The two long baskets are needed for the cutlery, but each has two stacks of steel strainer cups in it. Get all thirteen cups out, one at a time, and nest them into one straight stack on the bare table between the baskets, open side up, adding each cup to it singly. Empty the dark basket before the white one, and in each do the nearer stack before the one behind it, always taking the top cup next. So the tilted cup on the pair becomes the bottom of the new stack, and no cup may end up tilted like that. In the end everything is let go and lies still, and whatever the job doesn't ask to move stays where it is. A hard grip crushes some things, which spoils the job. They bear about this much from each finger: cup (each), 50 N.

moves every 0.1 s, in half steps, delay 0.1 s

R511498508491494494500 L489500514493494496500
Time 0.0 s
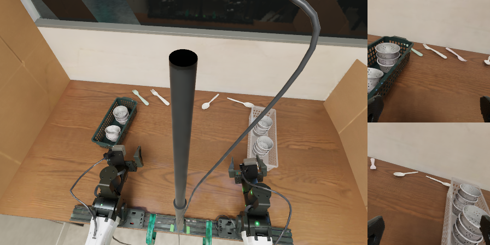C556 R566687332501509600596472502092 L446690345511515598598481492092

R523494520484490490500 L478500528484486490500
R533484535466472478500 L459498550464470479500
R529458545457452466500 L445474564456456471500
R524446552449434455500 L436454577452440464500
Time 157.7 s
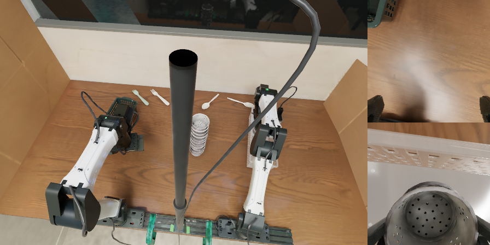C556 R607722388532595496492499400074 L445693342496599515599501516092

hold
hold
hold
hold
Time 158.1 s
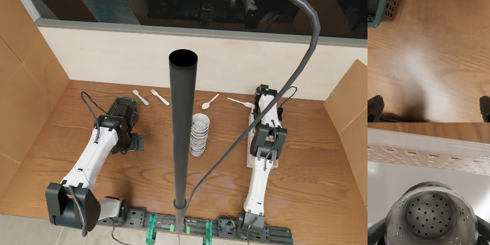C556 R607722388532595496492499400074 L445693342496599515599501516092

hold
R503486506506500497500
R504470513513500496500
R503432508514500494500
R501400504514500494500
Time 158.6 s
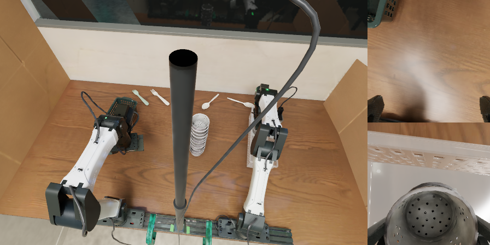C556 R607720389532595500492503400074 L445693342496599515599501516092

R472370500510478493500
R448350505511456491500
R409348498506428491500
R375356492499406493500
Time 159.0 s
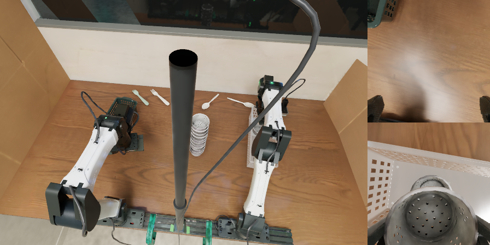C556 R602698389535593512507510401074 L445693342496599515599501516092

R358386476489390492500
R358418467483384494500
R367434461484380493500
R372436461490378493500
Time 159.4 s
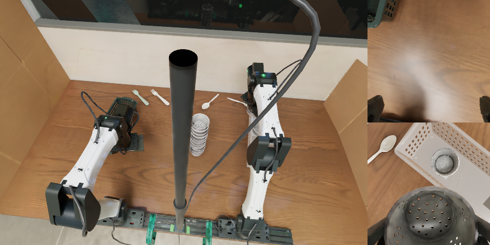C556 R583679384530592526553507415074 L445693342496599515599501516092

R375430459497376494500
R375424459500374494500
R372426453500372494500
R368430449500372494500
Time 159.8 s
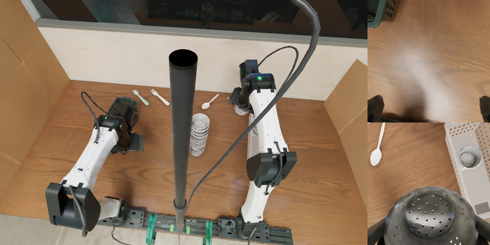C556 R563663376511591541595503468074 L445693342496599515599501516092

R360434446501376496500
R353430447507382499500
R345448449506402500500
R347468453504422501500
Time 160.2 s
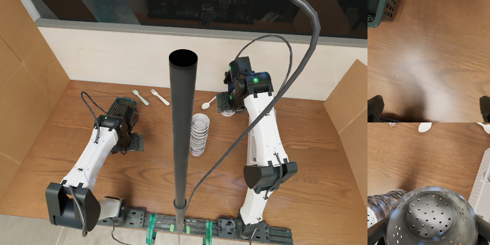C556 R542653367491591541597499525074 L445693342496599515599501516092

R371506463496450501500
R397534471489474500500
R431548482484490499500
R452552492484498499500
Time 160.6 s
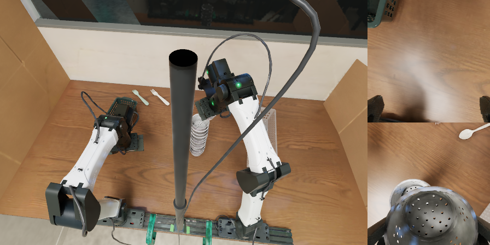C556 R524653360483591537589498546074 L445693342496599515599501516092

R473538502489502500500
R484528504492504500500
R487520504493502501500
R486520506494502500500
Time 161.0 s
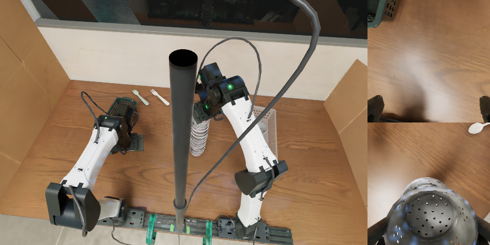C556 R522656359483592535589499545074 L445693342496599515599501516092

R486518506494500500500
R487518504494500500500
R489518506494500500500
R492518506
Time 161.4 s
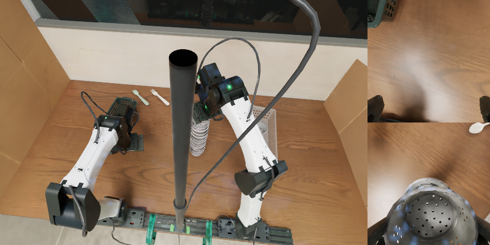C556 R522656359483592534589500545074 L445693342496599515599501516092

R492516506
R494510503
R496504501
hold
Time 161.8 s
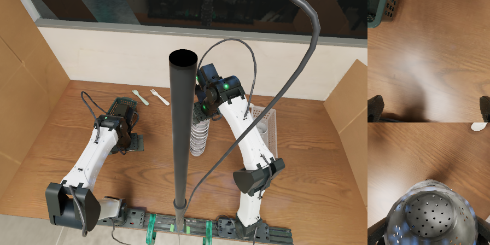C556 R521658360484593533589500545074 L445693342496599515599501516092

hold
R499506501
R499512501497500500500
R500512497
R500512497494500500500
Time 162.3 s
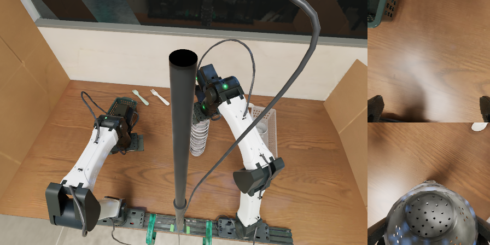C556 R521659361484593532589500545074 L445693342496599515599501516092

R500516497
R499514499
R500516497494500500500
R500512497
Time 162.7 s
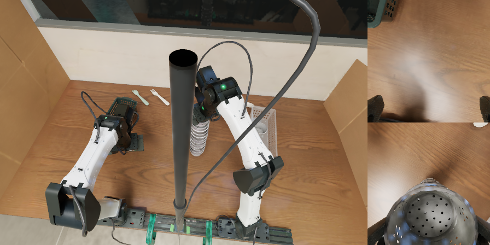C556 R521662361485594530589500545074 L445693342496599515599501516092

R500512497494500500500
R499512496
R500510497
R500512494494500500500
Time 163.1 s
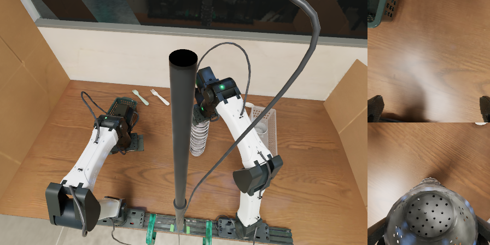C556 R521664361485595529590500545074 L445693342496599515599501516092

R499510496
R499506496
R500506497
R500504497
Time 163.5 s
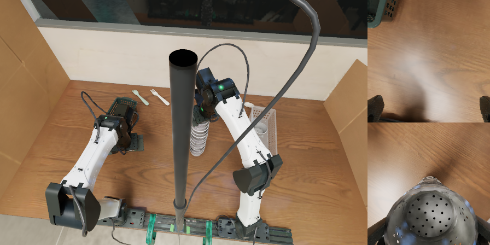C556 R521665361486595528590500544074 L445693342496599515599501516092

R499504496
R499504496
R499504496
R500504497
R500502497
R500502497
R500500500
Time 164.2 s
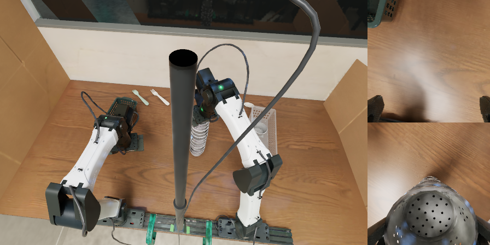C556 R521665361485595528590501545074 L445693342496599515599501516092

hold
hold
hold
R501500501500500500518
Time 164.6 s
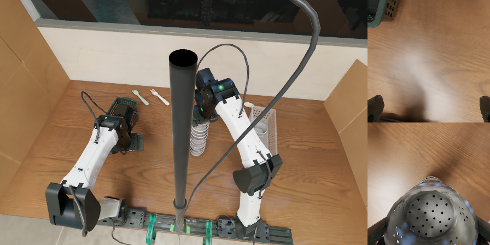C556 R520665361485595528589501545074 L445693342496599515599501516092

R501500501501500499518
R501498501501500499511
hold
R503484503507500501500
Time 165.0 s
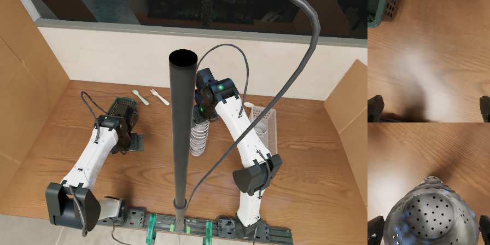C556 R520665361485595527589502545091 L445693342496599515599501516092

R501470501513500504500
R507442504517500506500
R514412506520500508500
R554410522521522510500
R592438546517542508500
R629478551507570507500
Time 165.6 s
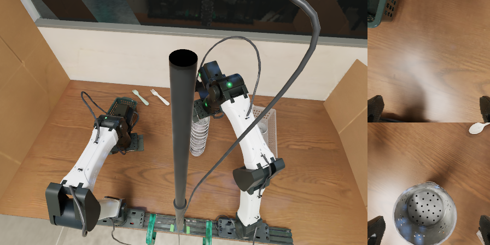C556 R527655363483592536593502537091 L445693342496599515599501516092

R642490550504588507500
R638510548501602507500
R635526551500610506500
R623550557500616506500
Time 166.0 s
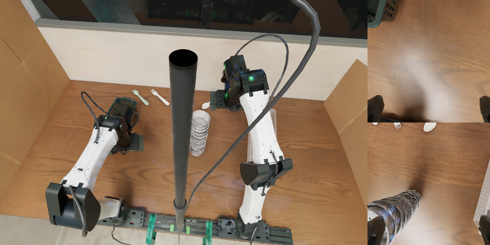C556 R548656370497592539599507491091 L445693342496599515599501516092

R618566560500622506500
R614576556503624506500
R614580553509626506500
R621580549511626503500
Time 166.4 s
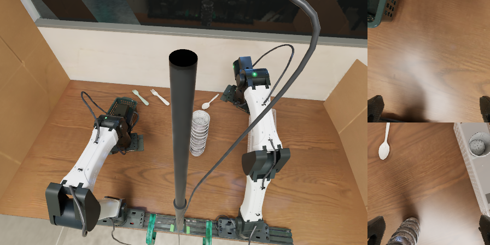C556 R564669380515593533577510437091 L445693342496599515599501516092

R626580543511626503500
R636586541513626501500
R643582546518624498500
R646578537523614497500
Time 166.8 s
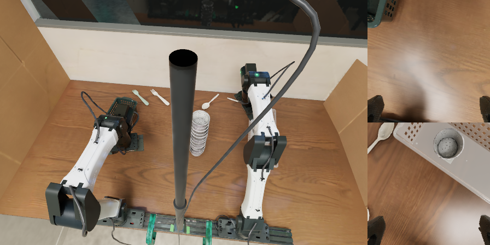C556 R580685386528594520533510406091 L445693342496599515599501516092

R643578526521602496500
R620572512514572494500
R598570504503546494500
R565552494497522494500
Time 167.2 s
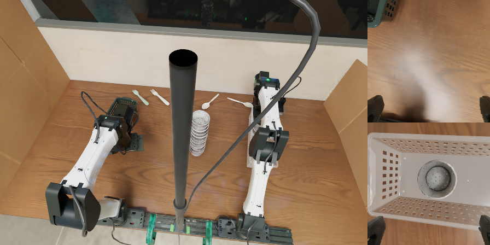C556 R602702389533594509483515403091 L445693342496599515599501516092

R545544494494510494500
R530520496497504494500
R520510497499502493500
R516506498499502493500
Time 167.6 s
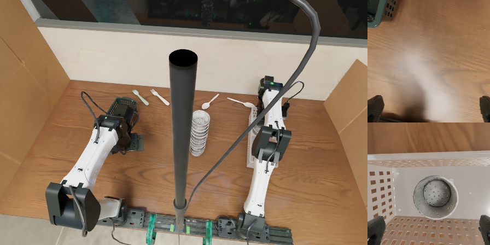C556 R606707389533594506479513403091 L445693342496599515599501516092

R514504497499502493500
R514500497499502493500
R514500497499502493500
R514500497499502493500
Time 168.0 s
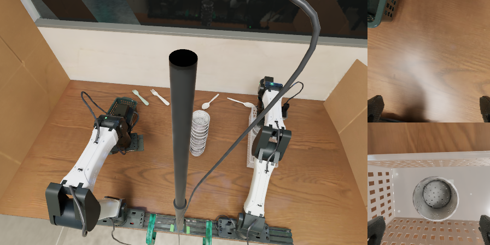C556 R606708389534594505479513403091 L445693342496599515599501516092

R513500498
R508500497
R504500499
hold
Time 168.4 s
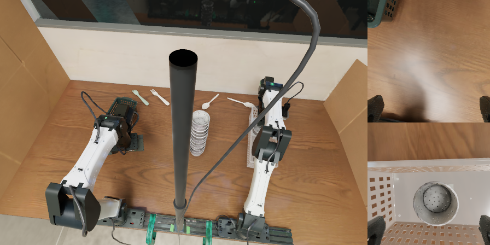C556 R608707388536593505479513403091 L445693342496599515599501516092

hold
hold
R500516503
R499532504497500503500
R497552503490500504500
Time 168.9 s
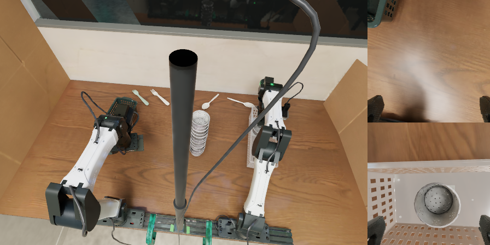C556 R608709389536593505479513403091 L445693342496599515599501516092

R496566504486500506500
R496570507489500506500
R496560510492500506500
R496534510
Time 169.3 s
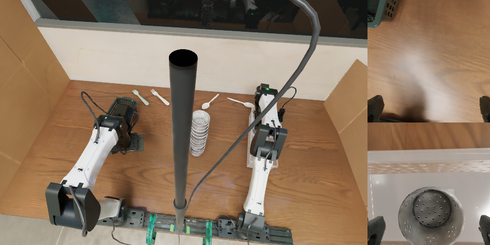C556 R608723388534594495479503402091 L445693342496599515599501516092

R496522513
R496504510
R494500503
R493498501500500503495
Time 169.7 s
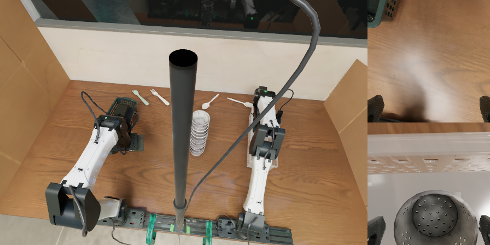C556 R608727389534594495479503402091 L445693342496599515599501516092

R493494501500500503495
R494490506503500503492
R496488507503500503492
R496488507503500503492
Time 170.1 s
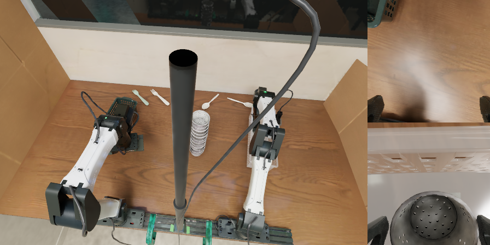C556 R608727389534594495479502402081 L445693342496599515599501516092

R494492506503500503492
R494500503503500503492
R494502500500500503492
R494502497499500501492
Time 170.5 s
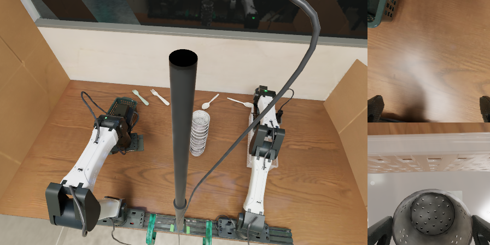C556 R608726390534594496479503402074 L445693342496599515599501516092

R496502499500500503495
R497502500500500503495
R496502499500500503506
R497502500
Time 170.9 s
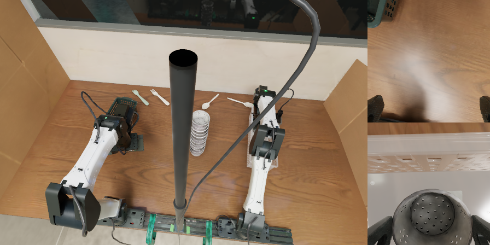C556 R608726390534594496479503402074 L445693342496599515599501516092

R496502499
R497502497
R497502497
R497502497
R497502497
R497502497
R497504497499500501514
R499504499499500501509
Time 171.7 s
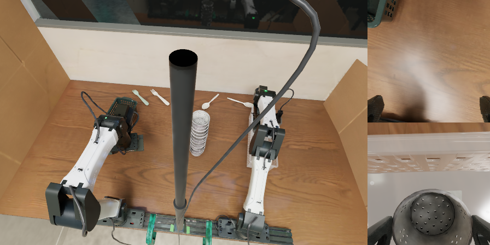C556 R607727389532595495478503402079 L445693342496599515599501516092

hold
R509494503
R510494504501500493500
R509494503500500494500
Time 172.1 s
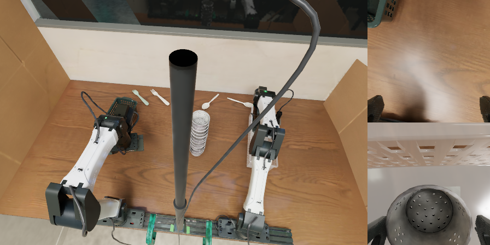C556 R607727389530595495478502402083 L445693342496599515599501516092

R507494501
R509494506501500493500
R507498504
R506500500
hold
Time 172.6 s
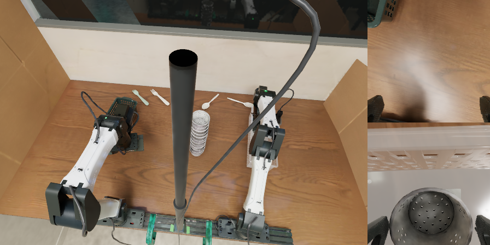C556 R608726389533594495478503402083 L445693342496599515599501516092

hold
hold
hold
R500502500500500503495
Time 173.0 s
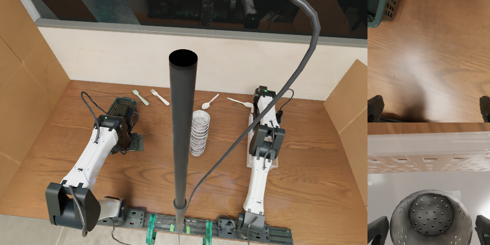C556 R608726389533594495478503402083 L445693342496599515599501516092

R500502500500500503495
R497502500500500503492
R497502500501500501492
R497502500501500501492
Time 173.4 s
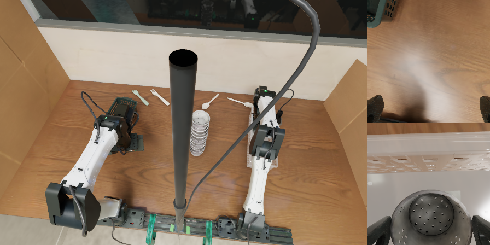C556 R608726389533594495478503402074 L445693342496599515599501516092

R497502500499500501492
R497502500499500501495
R499502501501500501495
R499502501501500501506
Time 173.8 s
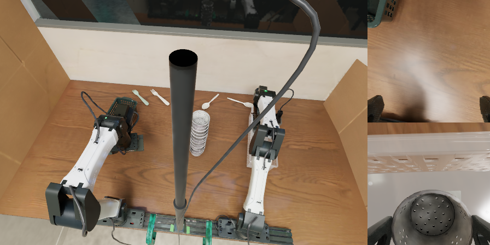C556 R608726390533594495478503402074 L445693342496599515599501516092

R496502499
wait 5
R499502499499500501514
R499502499499500501511
R499506499500500503506
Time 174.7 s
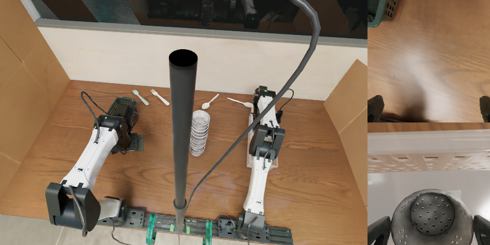C556 R608726390532595496478503402085 L445693342496599515599501516092

R499512499
R500510500
hold
R503494503
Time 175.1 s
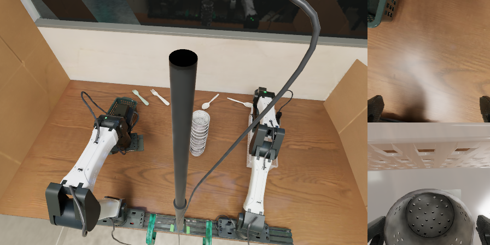C556 R607728389531595495478502402085 L445693342496599515599501516092

R503494503
R503494503
R503494503
R503494503
R503494503
R503494503
R503494503
R503496503
R503496503
R503496503
R503496503
R501496501
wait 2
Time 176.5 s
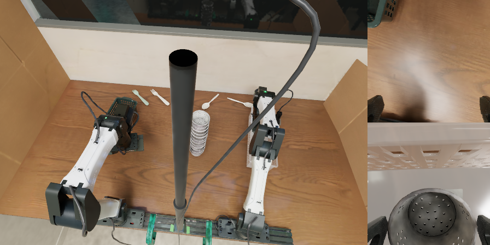C556 R607728390531595496478503402085 L445693342496599515599501516092

hold
R501500499500500500495
R501500499500500500495
R501500499500500500492
R501500499500500500492
R501500499500500500492
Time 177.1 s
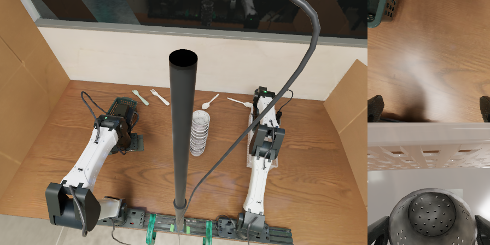C556 R607728390531595496478503402075 L445693342496599515599501516092

R501500499500500500492
R501500499500500500492
R500500497500500500495
R503482503507500499506
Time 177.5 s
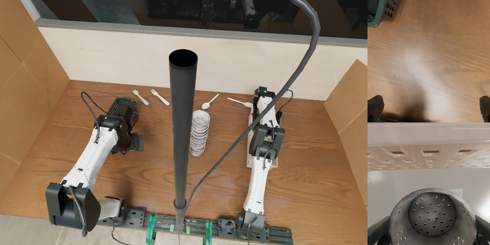C556 R607728390531595496478503402074 L445693342496599515599501516092

R504464510513500496500
R503426508516500496500
R501388504517500494500
R494340503520490491500
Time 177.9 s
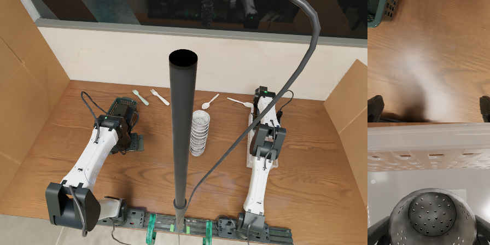C556 R607724391533595500478507403074 L445693342496599515599501516092

R484310504525480488500
R452302506521452487500
R418308498510430487500
R380338485497406486500
